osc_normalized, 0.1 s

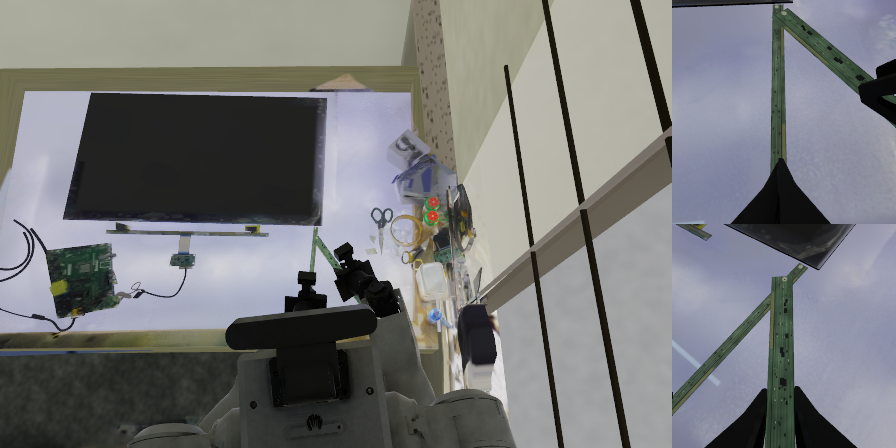R 413 -66 33, 58 41 -70, 48 -87 -11, 19. L 368 17 23, 70 -14 -70, -19 -98 0, 0. Camera 44 -38 1406, 34 -2 -94, -10 -100 -1

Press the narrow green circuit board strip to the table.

[0.032, 0.072, 0.005, -0.003, -0.004, 0.043, 0.73, -0.001, -0.003, -0.011, 0.000, 0.000, 0.000, 1.00]
